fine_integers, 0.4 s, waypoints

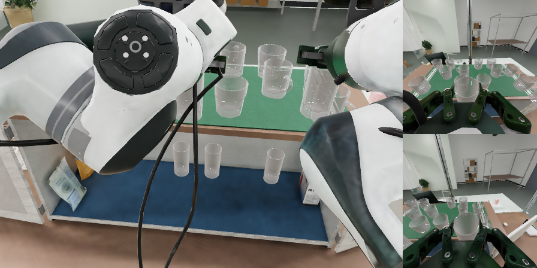R 372 -198 660, 90 -5 -44, -6 -100 -1, 60. L 381 50 638, 89 -6 -46, -7 -100 0, 60. Camera -177 1 903, 79 3 -61, 6 -100 2
37169,-19827,66025,26470,-973,16477,6041,38123,4968,63772,26449,-867,16181,6034

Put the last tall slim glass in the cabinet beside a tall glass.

35609,-16990,49138,26542,-705,16238,2001,36628,6308,47721,26327,-279,16953,2061
